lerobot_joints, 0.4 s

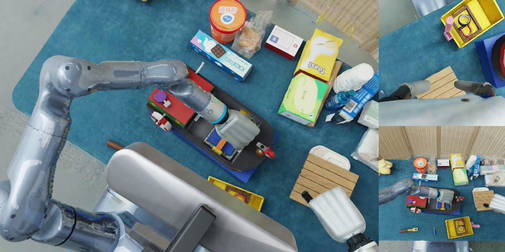R joints 56 -38 -21 -85 -122 73 22, 343 -277 240, -16 6 -99, 36 93 0, 37, tips -15 99 120, -28 132 136, -31 81 85, -49 78 81, -63 79 64. L joints -87 -76 -13 -66 163 35 -47, 408 6 144, -3 23 -97, -15 -96 -22, 15, tips 12 102 111, 35 119 133, 29 80 71, 47 78 67, 63 84 55. Camera 216 14 1083, 14 10 -99, 58 -82 0
{"right_j1.pos": 55.8, "right_j2.pos": -38.4, "right_j3.pos": -21.0, "right_j4.pos": -85.5, "right_j5.pos": -121.8, "right_j6.pos": 73.4, "right_j7.pos": 22.1, "right_grip.pos": 39, "right_thumb_x.pos": -15.5, "right_thumb_y.pos": 99.3, "right_thumb_z.pos": 120.1, "right_index_x.pos": -28.2, "right_index_y.pos": 132.5, "right_index_z.pos": 135.9, "right_middle_x.pos": -31.0, "right_middle_y.pos": 81.3, "right_middle_z.pos": 84.9, "right_ring_x.pos": -49.3, "right_ring_y.pos": 78.1, "right_ring_z.pos": 81.0, "right_little_x.pos": -63.0, "right_little_y.pos": 79.4, "right_little_z.pos": 64.2, "left_j1.pos": -86.5, "left_j2.pos": -75.9, "left_j3.pos": -12.9, "left_j4.pos": -66.4, "left_j5.pos": 163.0, "left_j6.pos": 34.7, "left_j7.pos": -47.4, "left_grip.pos": 15, "left_thumb_x.pos": 11.9, "left_thumb_y.pos": 102.0, "left_thumb_z.pos": 111.3, "left_index_x.pos": 35.3, "left_index_y.pos": 119.3, "left_index_z.pos": 133.0, "left_middle_x.pos": 29.4, "left_middle_y.pos": 80.2, "left_middle_z.pos": 71.4, "left_ring_x.pos": 47.4, "left_ring_y.pos": 78.3, "left_ring_z.pos": 66.7, "left_little_x.pos": 62.7, "left_little_y.pos": 83.8, "left_little_z.pos": 54.8}

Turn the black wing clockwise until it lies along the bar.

{"right_j1.pos": 55.8, "right_j2.pos": -38.4, "right_j3.pos": -21.0, "right_j4.pos": -85.5, "right_j5.pos": -121.8, "right_j6.pos": 73.4, "right_j7.pos": 22.1, "right_grip.pos": 43, "right_thumb_x.pos": -15.2, "right_thumb_y.pos": 99.9, "right_thumb_z.pos": 119.2, "right_index_x.pos": -28.2, "right_index_y.pos": 131.7, "right_index_z.pos": 135.8, "right_middle_x.pos": -31.0, "right_middle_y.pos": 81.3, "right_middle_z.pos": 84.9, "right_ring_x.pos": -49.3, "right_ring_y.pos": 78.2, "right_ring_z.pos": 81.1, "right_little_x.pos": -63.0, "right_little_y.pos": 79.4, "right_little_z.pos": 64.2, "left_j1.pos": -82.7, "left_j2.pos": -79.7, "left_j3.pos": -13.4, "left_j4.pos": -57.5, "left_j5.pos": 162.8, "left_j6.pos": 50.9, "left_j7.pos": -30.2, "left_grip.pos": 0, "left_thumb_x.pos": 11.2, "left_thumb_y.pos": 102.2, "left_thumb_z.pos": 111.3, "left_index_x.pos": 35.4, "left_index_y.pos": 120.3, "left_index_z.pos": 133.4, "left_middle_x.pos": 29.4, "left_middle_y.pos": 80.2, "left_middle_z.pos": 71.4, "left_ring_x.pos": 47.4, "left_ring_y.pos": 78.3, "left_ring_z.pos": 66.7, "left_little_x.pos": 62.7, "left_little_y.pos": 83.8, "left_little_z.pos": 54.8}
